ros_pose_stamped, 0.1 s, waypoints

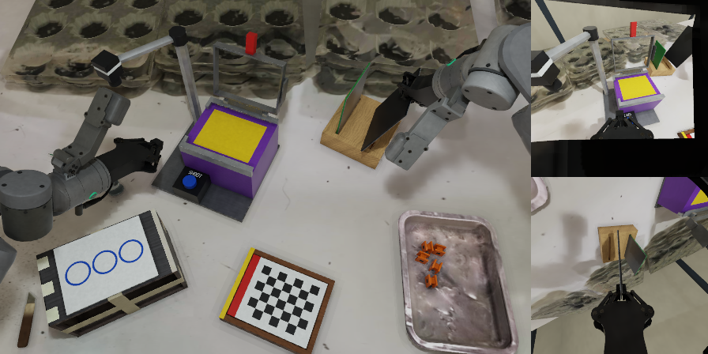R 599 -251 219, 58 5 -82, 39 86 33, 4. L 540 205 172, 73 -47 -50, -54 -84 0, 0. Camera 125 21 752, 51 -1 -86, -3 -100 0
right_pose: {position: {x: 0.5987, y: -0.2508, z: 0.2191}, orientation: {x: 0.243, y: 0.921, z: 0.101, w: 0.286}}
right_gripper: {position: 0.0039}
left_pose: {position: {x: 0.5395, y: 0.2046, z: 0.1719}, orientation: {x: 0.831, y: -0.244, z: 0.479, w: 0.141}}
left_gripper: {position: 0.0000}

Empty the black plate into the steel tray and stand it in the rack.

right_pose: {position: {x: 0.6215, y: -0.2453, z: 0.2154}, orientation: {x: 0.259, y: 0.917, z: -0.013, w: 0.304}}
right_gripper: {position: 0.0000}
left_pose: {position: {x: 0.5396, y: 0.2048, z: 0.1718}, orientation: {x: 0.832, y: -0.244, z: 0.479, w: 0.139}}
